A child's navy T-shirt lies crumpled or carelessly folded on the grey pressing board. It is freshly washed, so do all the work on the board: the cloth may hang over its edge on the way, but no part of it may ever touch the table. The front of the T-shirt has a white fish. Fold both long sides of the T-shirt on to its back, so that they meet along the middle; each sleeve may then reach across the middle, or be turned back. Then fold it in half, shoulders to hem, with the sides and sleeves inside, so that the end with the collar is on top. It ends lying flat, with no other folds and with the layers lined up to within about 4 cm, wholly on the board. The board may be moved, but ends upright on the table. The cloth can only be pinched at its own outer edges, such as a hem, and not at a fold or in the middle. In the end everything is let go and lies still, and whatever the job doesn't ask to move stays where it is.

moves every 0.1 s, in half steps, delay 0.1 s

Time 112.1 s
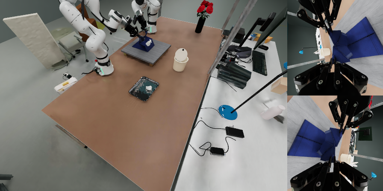C554 R483665572582557490556418493012e360560515 L503662598543553427472585545012e539547708

R469540505473504451490 L451558527471500464490
R473538510473502451490 L451558524471500464490
R487524506480502463490 L464544513477498472490
R490522505483502466490 L467542513479496476490
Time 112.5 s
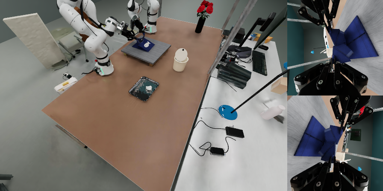C554 R476671574591538485539408505012e351569523 L496668602549535420489593534012e518548702

R491520507485504470490 L472538511482494480490
R489522510489506472490 L473534514484494484490e367542508
R494516506492506479490 L481528512488496488490e396536514
R497514505493504480490 L482522510487496490490
